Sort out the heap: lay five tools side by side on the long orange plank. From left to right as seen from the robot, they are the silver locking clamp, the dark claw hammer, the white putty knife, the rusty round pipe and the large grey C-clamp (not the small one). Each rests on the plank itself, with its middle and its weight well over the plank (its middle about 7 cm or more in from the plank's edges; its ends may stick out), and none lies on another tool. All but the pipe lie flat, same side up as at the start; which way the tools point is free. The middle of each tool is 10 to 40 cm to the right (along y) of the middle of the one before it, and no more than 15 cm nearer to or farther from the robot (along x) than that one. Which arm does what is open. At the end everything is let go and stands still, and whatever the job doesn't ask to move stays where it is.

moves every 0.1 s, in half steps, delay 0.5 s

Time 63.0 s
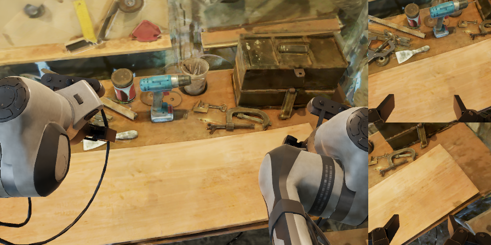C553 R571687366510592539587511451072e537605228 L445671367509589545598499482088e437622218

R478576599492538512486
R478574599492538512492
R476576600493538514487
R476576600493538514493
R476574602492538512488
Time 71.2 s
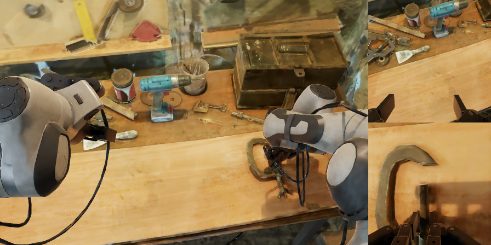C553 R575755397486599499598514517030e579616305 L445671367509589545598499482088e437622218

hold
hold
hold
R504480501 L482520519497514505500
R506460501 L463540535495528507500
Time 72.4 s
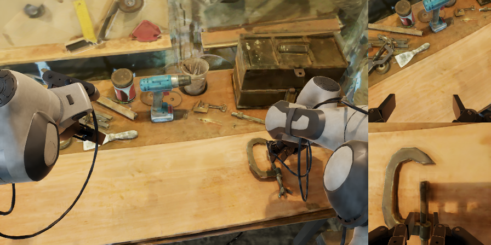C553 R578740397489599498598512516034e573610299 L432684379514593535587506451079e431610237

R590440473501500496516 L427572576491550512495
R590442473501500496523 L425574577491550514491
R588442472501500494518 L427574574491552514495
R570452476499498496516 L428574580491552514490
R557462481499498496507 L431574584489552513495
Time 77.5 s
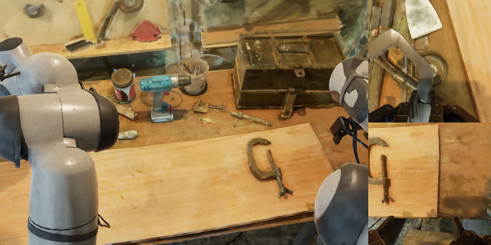C553 R616705386500600500599500516088e566601285 L382742429500600499482499402023e443622340

hold
hold
hold
hold
L510494471500490500490
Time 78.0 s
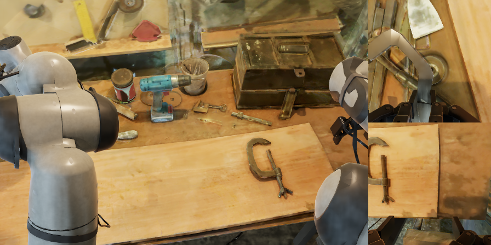C553 R616705386500600500599500516088e566601285 L382741430500600500483500402023e444620337

L520486442500482500490
L532482408500470500490
L536484399502458500490
L539494391500454500490
L541498390500454502490
L539498391500454502490
L539496391500454502490
L537500391500454502490
L533502400500456502490
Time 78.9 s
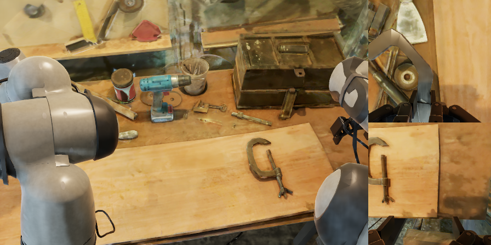C553 R616705386500600500599500516088e566601285 L391738405501600500518500402023e444608320

L521502440502474502490
L510532461502474502490
L505564470500464502490
L511580477499476504490
L504566499500492502490
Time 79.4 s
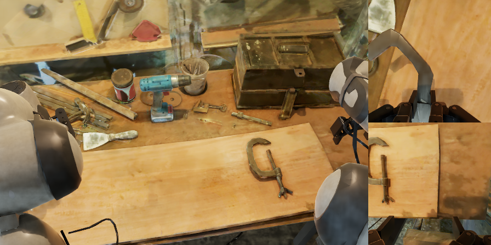C553 R616705386500600500599500516088e566601285 L401739378501600500556499417023e438598301

L495536515
L496526509
L497512505
L495512503
L497510503500500502531
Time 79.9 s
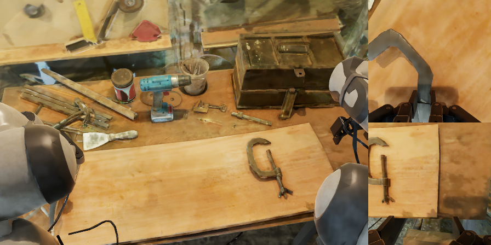C553 R616705386500600500599500516088e566601285 L403754372500600500570500429023e439599303

L499506504500500502531
L497500505500500500531
L498502500500500500522
L498502498500500500512
L500502498
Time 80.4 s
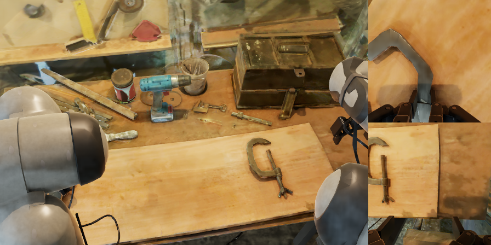C553 R616705386500600500599500516088e566601285 L402757372500600500570500429027e445602312

hold
hold
hold
hold
L500480500
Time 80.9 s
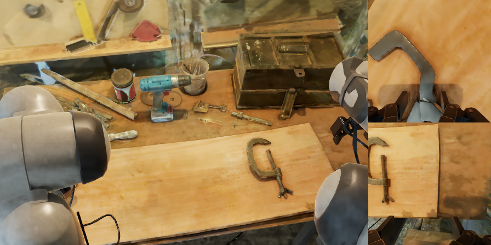C553 R616705386500600500599500516088e566601285 L402757373500600500570500429054e445602311

L500458500
L500424508
L495408513
L483414549500502498500e431490432
L472424582500502498500e510502510
L472462595
L493498567498502500500
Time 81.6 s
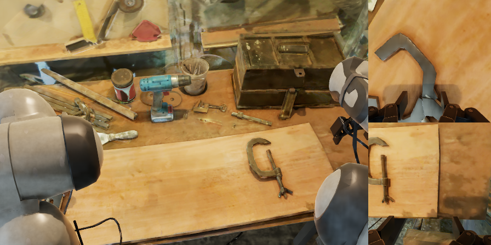C553 R616705386500600500599500516088e566601285 L402747375500600501570501428054e442600306

L482504574502502498500e584536600
L470494595505502493500e553546597
L464496621501504496500
L475510623500504498495
L471504617503504495495
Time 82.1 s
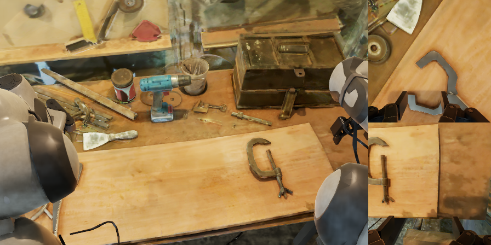C553 R616705386500600500599500516088e566601285 L397736392500600501569501427054e440601306

L468508612503504493500
L471516613
L479520597
L483516580e466556547
L490504539e473522518
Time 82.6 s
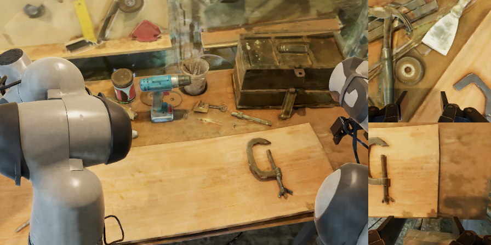C553 R616705386500600500599500516088e566601285 L390736419503600505567501425049e450615331

L492496512
L501494496
L503494497
L499496496
L497494497
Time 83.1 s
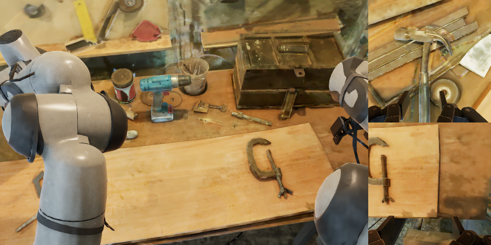C553 R616705386500600500599500516088e566601285 L385741441506600505566500425049e446629345

L502496498
hold
hold
hold
hold
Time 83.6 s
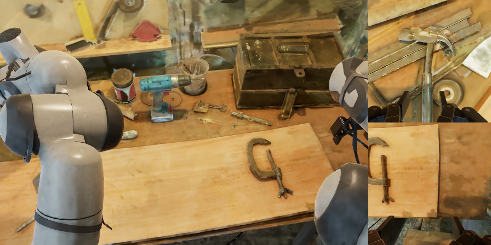C553 R616705386500600500599500516088e566601285 L385741441505600505566500425049e444629345

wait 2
L502528502502502500500
L503554503
L502578508502502500500
L500580510
L503556512
L500540508
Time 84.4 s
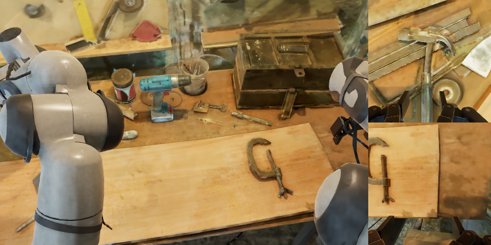C553 R616705386500600500599500516088e566601285 L385743440505600505565500424049e444631347

L501524506
L499520506
L499512506502502500482
L499506506502502500482
L499502504500500500460
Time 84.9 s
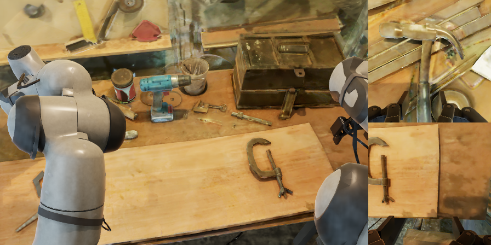C553 R616705386500600500599500516088e566601285 L386758441505600505565500424049e443637350

L499504504500500500465
L498504502500500500473
L498504500500500498478
L500496500500500500478
L500488498500500500478
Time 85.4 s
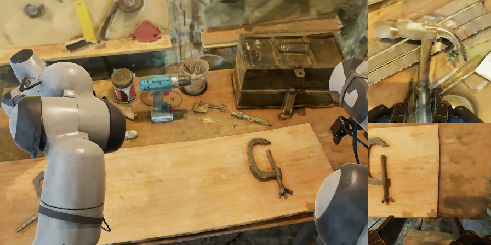C553 R616705386500600500599500516088e566601285 L386760442505600505564500423025e443638351

L501468496e495476487
L501448494
L499424494
L496420493
L498450492
